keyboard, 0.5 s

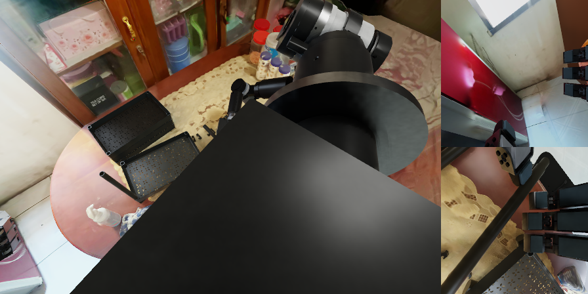R 53 793 360, -5 99 13, 74 -4 67, 12, tips -112 -70 127, -95 -94 120, -65 -103 118, -43 -121 111. L -749 693 -3, -94 33 6, 11 14 98, 114, tips -111 42 144, -162 175 129, -136 197 129, -109 214 122. Base. Head -52 62. Camera 876, 0 89 47, 100 0 0

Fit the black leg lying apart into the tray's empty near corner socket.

R> a18 r12 i11 e2 j8 x1
